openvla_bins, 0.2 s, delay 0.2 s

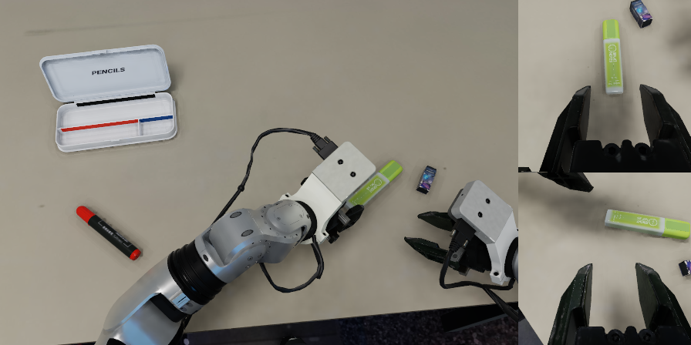R 224 80 625, -66 -17 73, 59 -72 36, 37. L 123 35 633, 62 -21 76, 65 69 -34, 43. Camera 665, 0 -44 -90

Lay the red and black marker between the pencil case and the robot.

128 128 128 128 128 128 115 128 129 129 128 128 128 132
